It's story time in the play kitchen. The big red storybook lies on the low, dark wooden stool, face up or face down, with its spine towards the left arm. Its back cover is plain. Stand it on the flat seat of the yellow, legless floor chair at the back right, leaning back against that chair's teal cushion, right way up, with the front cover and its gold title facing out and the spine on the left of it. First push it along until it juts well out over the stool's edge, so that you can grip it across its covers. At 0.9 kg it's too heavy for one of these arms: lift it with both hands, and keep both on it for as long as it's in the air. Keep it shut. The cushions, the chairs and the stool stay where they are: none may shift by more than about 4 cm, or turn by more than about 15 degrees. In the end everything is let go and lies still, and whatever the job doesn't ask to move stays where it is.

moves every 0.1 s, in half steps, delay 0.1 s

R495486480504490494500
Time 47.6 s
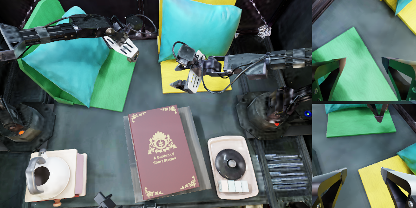C567 R521666346431568525468503405060 L476678379522595522425502566061

R490470463511480489500
R479448430517462481500
R472432410522450477500
R473434394522446475500
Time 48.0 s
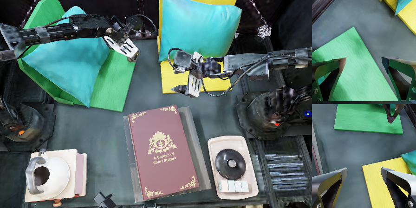C567 R520662337437575519489515402060 L476678379522595522425502566061

R475440390522444475500
R478450386520444475500
R482460387520444475500
R484468383518444473500
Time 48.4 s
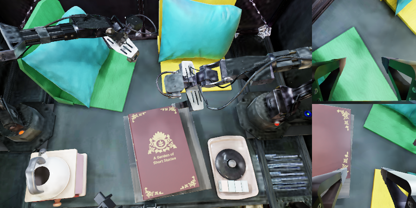C567 R517655320445583510523526406060 L476678379522595522425502566061

R486474379520444473500
R490480377520444473500
R492484375520444475500
R494490375520444475500
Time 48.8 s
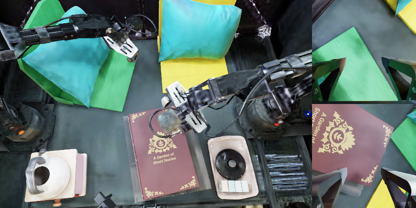C567 R516653300459591504559530424060 L476678379522595522425502566061

R496490373520444475500
R501494372522444473500
R501494370522444475500
R503498370522444475500
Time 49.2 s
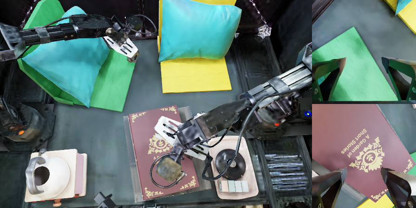C567 R516654279475597506585525454060 L476678379522595522425502566061

R505500372520444475500
R506500374520444477500
R506504376518444477500
R506506388515448479500
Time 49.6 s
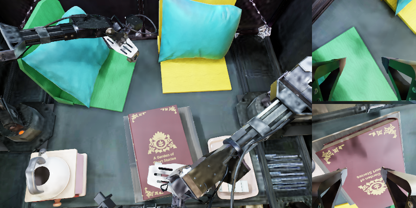C567 R516657257489598513599513490060 L476678379522595522425502566061

R506504404513454483500
R507500430509466489500
R505496450504476494500
R502486472500488498500
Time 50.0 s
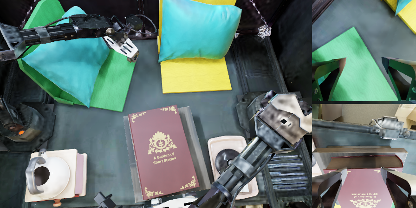C567 R517662241496598521598500518060 L476678379522595522425502566061

R499480486498494502500
R500476494
R502476494
R502476494
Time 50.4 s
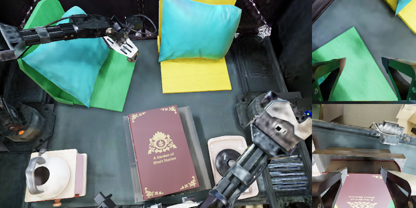C567 R516662240497598522598499520060 L476678379522595522425502566061

R502476494
R502478496
R502480496
R500482498
R502488498
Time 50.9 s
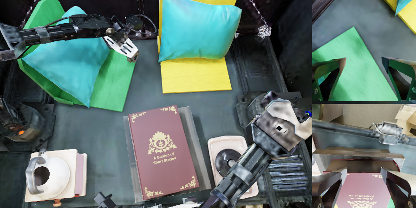C567 R517661239496598521598500521060 L476678379522595522425502566061

R500494498
hold
hold
hold
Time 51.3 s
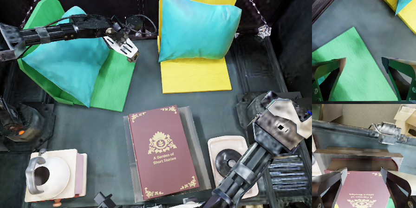C567 R517660239495598520598500521060 L476678379522595522425502566061

hold
R500530500 L498494494502506498500
R500558500 L497488488506512496500
R499572508 L496472476511522493500
R501572516 L496450466517528489500
R496552532 L497440458519532489500
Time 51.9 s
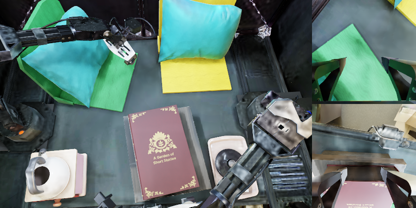C567 R516668239495598520597501522060 L474678377524595523431500573061

R493532546 L497442458519534489500
R488518563 L495446458519534489500
R483512577 L495446460519532489500
R482510585 L497448458519532489500
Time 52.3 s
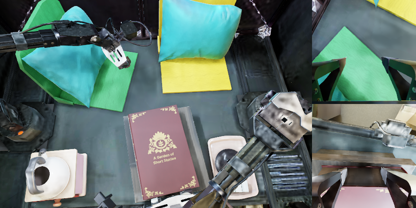C567 R516673244495598519597501523060 L473671370533591526448494585061

R479510597504504498500 L497452458519534489500
R473510608504508498500 L497456458519534487500
R470510612504510498500 L497458458519532487500
R472512612506508498500 L499462456519532487500
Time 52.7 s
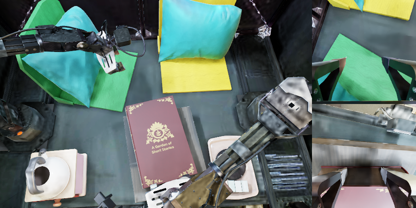C567 R515673256495598517597501524060 L471663363544585529469485594061

R477514609506506498500 L499466456519532489500
R479514609506506498500 L501470456519532489500
R481516607504508498500 L503472456519530487500
R484514593504508498500 L503476456519530487500
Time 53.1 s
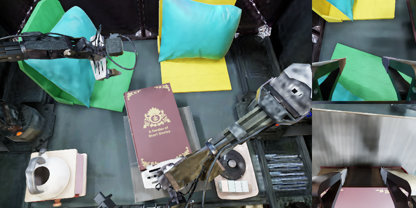C567 R512673269494598517597502524060 L471659356554579529487474596061

R487512577506508496500 L505478454519530487500
R496510534506506496500 L505482454519530487500
R504506498504506496500 L505484454519530487500
R519480491502502504500 L505490460515526489500
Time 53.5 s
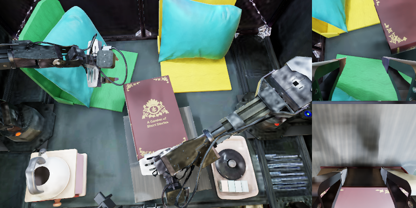C567 R511673274494598518598502522060 L471657349562573527502464593061

R528456494499500512500 L504494466513522491500
R540442495499498518500 L504496468511520491500
R532462498499498512500 L505496478507512492500
R533470518493498516500 L506496474509512493500
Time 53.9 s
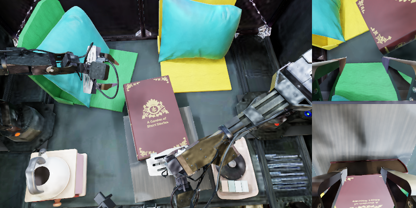C567 R515663272486598516597510522060 L471656344569568524513455588061

R540472535487496521500 L506498468513518493500
R534474536487498521500 L506496468513518493500
R533486550488498523500 L506498468515518491500
R534496564488500527500 L504502464517520491500
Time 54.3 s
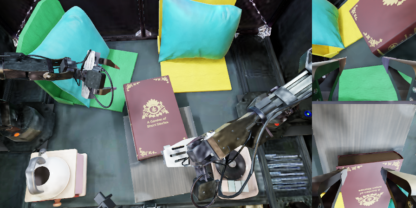C567 R521655275472596507594526524060 L472656340574564523520448583061

R524504556491500519500 L504502470513518493500
R522516560495500522500 L504504470512518495500
R523526570496502526500 L504506470515516493500
R518526565497502522500 L504504470513514493500
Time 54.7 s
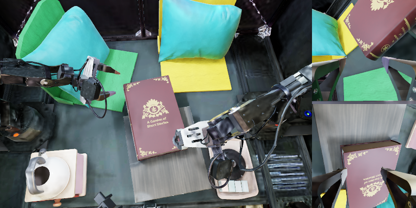C567 R526652286453588499586546523060 L472657334579559520528437573061

R513532571501506522500 L504506470514516495500
R511540579502506524500 L502510470516518495500
R509542575505506522500 L504508472516516495500
R503544578505508522500 L504508474516516495500
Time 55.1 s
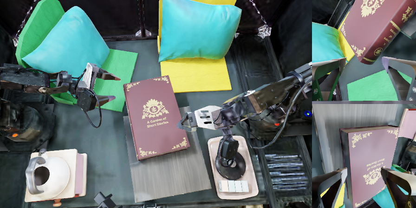C567 R528653298437578499576562521060 L472658330582554517534429562061

R499548582507508520500 L504508474516516495500
R496548586507508520500 L504512472516514497500
R494550586505508520500 L504514472516514497500
R492552584503508518500 L504518474516512497500
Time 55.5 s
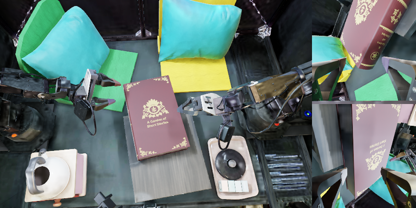C567 R528656310426567503566572520060 L473658326585550515537422550061

R493554582501508516500 L503520478514510497500
R493556572495504514500 L505522480516510497500
R496558558489500509500 L505522480518510499500
R499558546488498505500 L507522482516508499500
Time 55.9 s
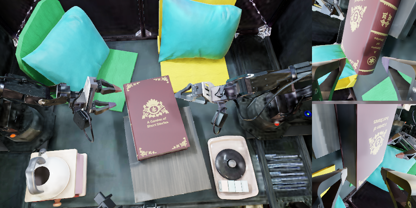C567 R525659323416554505554582519060 L473660322588546515539415536061

R504550526490498497500 L505518488508504501500
R505550520486494499500 L507518490510504501500
R503550514482490501500 L509518491516506499500
R503552520480492503500 L509518489516506499500
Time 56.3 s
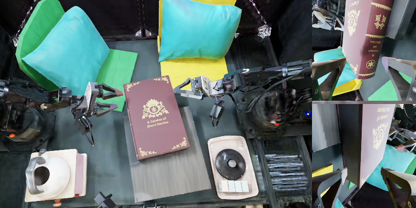C567 R524662328412548500548586517060 L475661320589544515539412526061

R505548512482496499500 L507516490510504499500
R504542504484492499500 L508516495510502499500
R502540500484490501500 L510518497512502499500
R504540502484490503500 L512518497512502499500
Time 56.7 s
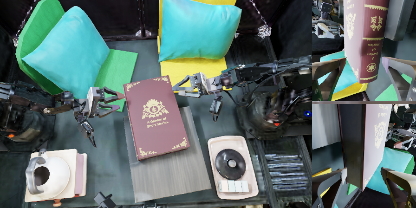C567 R523664330410543491541590514060 L476663319590540517538409516061

R502538498482488503500 L514518499514502499500
R504536498484492499500 L510514499510500499500
R506532500488496497500 L506510498
R506528498492500493500 L504506496
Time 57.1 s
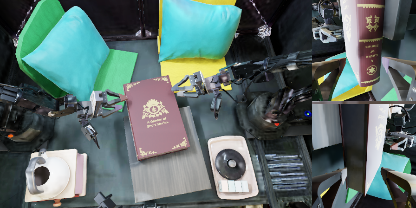C567 R522666330409537483536593512060 L478664319591537519537407507061

R506526500492502493500 L502506496
R506528500493502491500 L502508496
R506528500493502491500 L502506496
R506522500492502493500 L502504498
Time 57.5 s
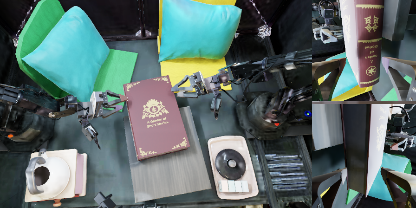C567 R522667330409538482536592511060 L478665319591538519537407507061

R506514500494502496500
R506510498
R504506498
hold
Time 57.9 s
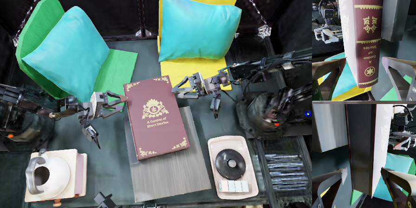C567 R522669330410539482539592509060 L478665319591538519537407508061

hold
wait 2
R496504500 L502502500
R490506499 L502508500
R490506499 L502508500
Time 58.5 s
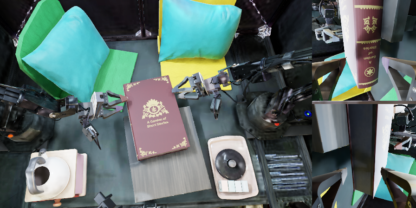C567 R522670330410540482539592508060 L479666319591538519537407508061

R492506499 L502510500
R492506497 L502512500
R494508498 L500514500
R496512498 L498518502
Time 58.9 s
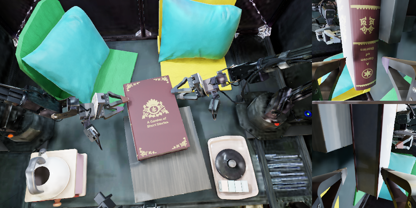C567 R522672330410539482539592507061 L479668319591537519537407508061

R500500500500500500500 L500500500
R500500500 L500500500
hold
hold
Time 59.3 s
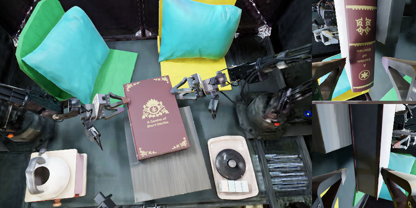C567 R522672330410539482538592506061 L479669319591538519537408508061

hold
R494500498499498514500 L506494502505500484500
R488496495498498530500 L508492503508500468500
R482492495493498542500 L508496503509500460500
R482492497491500542500 L504504502511500461500
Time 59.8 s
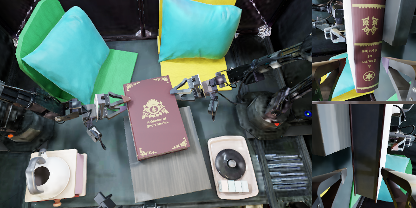C567 R519672329406526479525596507061 L482667320595522521522403506061

R490492501494500530500 L498506502508500476500
R490492499495502522500 L502504500505502482500
R488496499497502520500 L506504500503502482500
R484496497497500522500 L510502505503500480500
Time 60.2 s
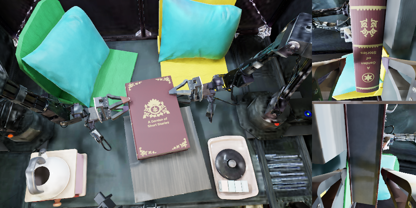C567 R518672329403513479512599503061 L482667319597509521509400502061

R482492495496498524500 L514498507505500478500
R486490495499500518500 L508498507503498486500
R492490495501500512500 L501500508500498494500
R494490496502498506500 L500498506
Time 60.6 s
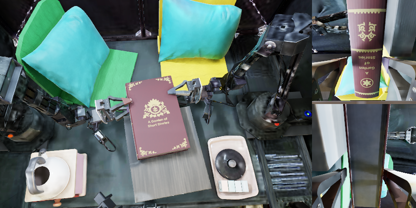C567 R516672329402503479503600500061 L484668319598499520499400499061

R496492498 L496500506
R496492498 L496498506
R498492498 L495498508
R498494498 L495498508
